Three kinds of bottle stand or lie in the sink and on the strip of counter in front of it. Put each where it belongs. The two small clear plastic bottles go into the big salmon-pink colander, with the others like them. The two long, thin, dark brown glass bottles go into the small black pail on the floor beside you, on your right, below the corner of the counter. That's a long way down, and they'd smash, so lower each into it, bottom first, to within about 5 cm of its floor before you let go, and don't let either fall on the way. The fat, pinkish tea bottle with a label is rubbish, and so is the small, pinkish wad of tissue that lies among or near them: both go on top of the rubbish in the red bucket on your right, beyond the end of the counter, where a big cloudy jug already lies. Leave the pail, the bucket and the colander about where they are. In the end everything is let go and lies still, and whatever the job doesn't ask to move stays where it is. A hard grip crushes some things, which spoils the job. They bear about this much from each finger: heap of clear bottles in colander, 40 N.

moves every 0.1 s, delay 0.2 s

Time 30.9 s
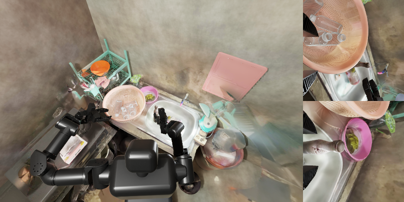C558 R513804409486559580599500517055e551802303 L416774391570557542552500414059e354730281

Re505499503
hold
hold
hold
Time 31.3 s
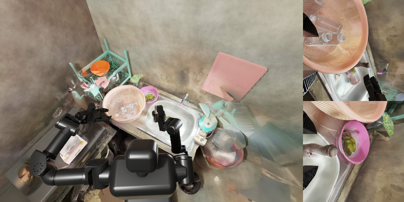C558 R511802412486559579599501517055e548801308 L416774391570557542552500414059e354730281

hold
hold
hold
hold
hold
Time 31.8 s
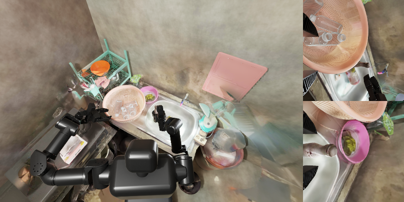C558 R511802412486559579599500517055e549801308 L416774391570557542552500414059e354730281

hold
R499507511501499500500
R498515522502497499500
R499521526501498498500
R497522527e525488514
